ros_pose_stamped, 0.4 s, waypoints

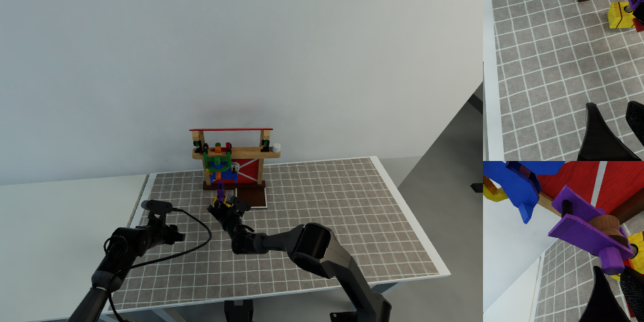R 403 99 84, 87 33 -37, -3 -71 -71, 16. L 266 250 164, 50 -13 -86, -24 -97 1, 32. Camera -101 43 889, 67 -4 -75, -6 -100 0
right_pose: {position: {x: 0.4030, y: 0.0993, z: 0.0836}, orientation: {x: -0.801, y: 0.203, z: -0.461, w: 0.323}}
right_gripper: {position: 0.0158}
left_pose: {position: {x: 0.2662, y: 0.2499, z: 0.1640}, orientation: {x: 0.956, y: -0.117, z: 0.266, w: 0.037}}
left_gripper: {position: 0.0315}

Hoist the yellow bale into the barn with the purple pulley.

right_pose: {position: {x: 0.4175, y: 0.1027, z: 0.0825}, orientation: {x: -0.802, y: 0.200, z: -0.459, w: 0.326}}
right_gripper: {position: 0.0000}
left_pose: {position: {x: 0.2664, y: 0.2499, z: 0.1642}, orientation: {x: 0.956, y: -0.117, z: 0.267, w: 0.037}}
left_gripper: {position: 0.0310}
